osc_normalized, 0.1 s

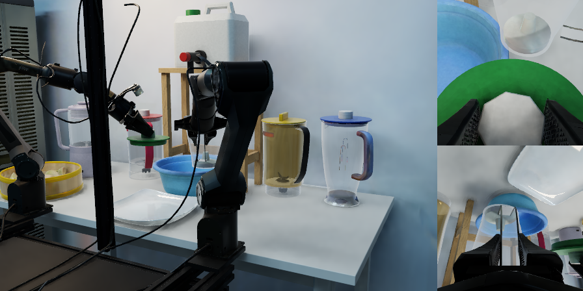R 207 -127 214, 58 41 -70, -57 82 1, 23. L 203 43 229, 49 -61 -63, -78 -63 0, 40. Camera -817 -725 421, 87 46 -18, 47 -88 -1

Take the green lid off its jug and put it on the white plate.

[0.000, 0.000, 0.000, 0.000, 0.000, 0.000, 1.00, -0.008, -0.006, -0.048, -0.005, -0.005, -0.003, 1.00]
